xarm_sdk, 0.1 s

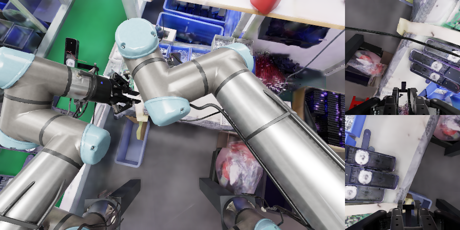R 481 61 215, 0 0 -100, -99 -17 0, 24. L 470 123 252, 11 -60 -79, 98 18 0, 26. Camera 283 8 746, 24 -3 -97, -2 -100 2
right.set_servo_cartesian([480.9, 61.4, 215.0, 179.9, -0.2, -80.2])
right.set_gripper_position(232)
left.set_servo_cartesian([469.8, 123.1, 251.5, -179.9, 37.5, 100.2])
left.set_gripper_position(248)

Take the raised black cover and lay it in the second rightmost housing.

right.set_servo_cartesian([480.6, 62.6, 214.4, 179.9, -0.2, -80.0])
right.set_gripper_position(2)
left.set_servo_cartesian([469.8, 123.1, 251.5, -180.0, 37.6, 100.2])
left.set_gripper_position(250)
